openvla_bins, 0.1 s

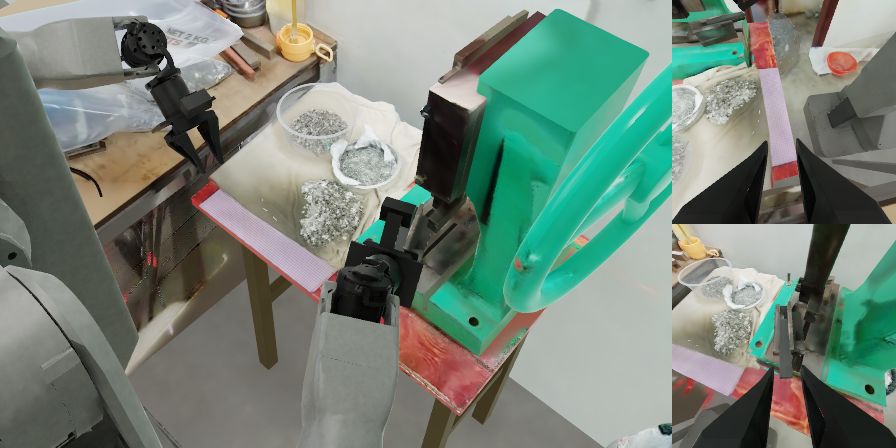R 84 52 1071, 26 -19 95, 93 29 -20, 32. L -207 -101 1199, 47 87 16, -78 49 -39, 33. Camera 1004, 1 -60 -80

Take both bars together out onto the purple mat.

129 128 130 129 128 129 95 128 128 128 128 128 128 97
